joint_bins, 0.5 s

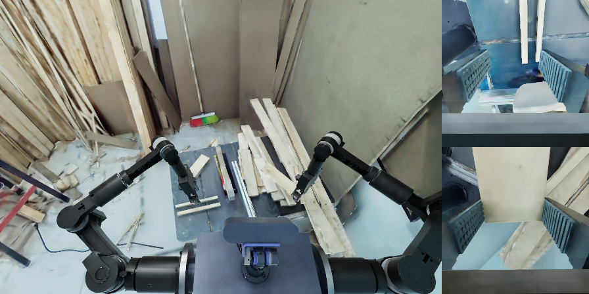R joints 7 42 -94 95 95 5, 396 -282 205, 0 0 -100, 66 -75 0, 60. L joints -10 40 -98 77 -88 31, 384 216 222, 2 -17 -98, 99 16 -1, 56. Camera -127 66 1237, 62 3 -78, 1 -100 -3

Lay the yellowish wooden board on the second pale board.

131 199 159 134 127 64 145 106 176 152 109 121 112 238
